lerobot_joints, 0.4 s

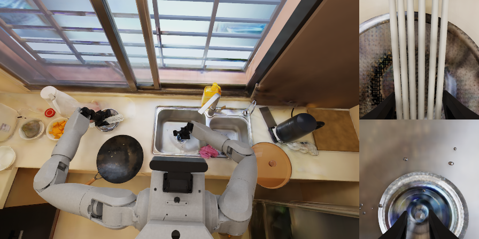R joints -47 -28 90 69 -10 -19 48, 489 -17 -168, -15 36 -92, 98 19 -8, 25. L joints 20 71 -36 -77 12 9 67, 526 537 56, 11 -37 -92, -95 -32 1, 53. Camera 76 2 1281, 37 0 -93, 4 -100 1
{"right_j1.pos": -46.5, "right_j2.pos": -28.0, "right_j3.pos": 90.2, "right_j4.pos": 68.8, "right_j5.pos": -10.0, "right_j6.pos": -19.0, "right_j7.pos": 48.0, "right_grip.pos": 28, "left_j1.pos": 20.2, "left_j2.pos": 70.7, "left_j3.pos": -36.2, "left_j4.pos": -77.4, "left_j5.pos": 11.9, "left_j6.pos": 9.1, "left_j7.pos": 66.8, "left_grip.pos": 59}

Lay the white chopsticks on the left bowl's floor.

{"right_j1.pos": -46.8, "right_j2.pos": -28.2, "right_j3.pos": 90.1, "right_j4.pos": 69.2, "right_j5.pos": -9.9, "right_j6.pos": -19.3, "right_j7.pos": 48.1, "right_grip.pos": 29, "left_j1.pos": 20.2, "left_j2.pos": 70.7, "left_j3.pos": -36.2, "left_j4.pos": -77.4, "left_j5.pos": 11.9, "left_j6.pos": 9.1, "left_j7.pos": 66.8, "left_grip.pos": 55}
